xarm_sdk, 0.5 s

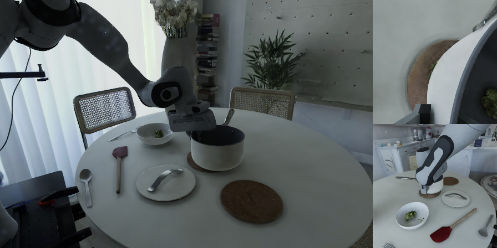R 671 56 85, 15 -22 -96, 39 -88 26, 10. Camera 189 -600 484, 51 77 -38, 83 -56 -1
arm.set_servo_cartesian([670.8, 56.4, 85.5, 164.8, -2.9, 24.5])
arm.set_gripper_position(111)

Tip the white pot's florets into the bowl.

arm.set_servo_cartesian([668.3, 57.0, 119.1, 164.5, -2.3, 24.5])
arm.set_gripper_position(0)
